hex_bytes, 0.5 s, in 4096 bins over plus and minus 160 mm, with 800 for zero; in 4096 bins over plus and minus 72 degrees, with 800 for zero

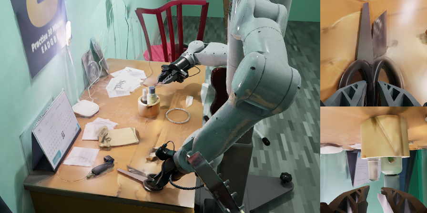R 2 719 1312, -68 24 -69, 70 -6 -71, 16. L -15 819 805, -53 79 31, 51 0 86, 12. Camera 831, 0 55 84, 100 0 0

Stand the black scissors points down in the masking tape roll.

7BF805795800800800CDE9C48516167D97FC8B5FFF
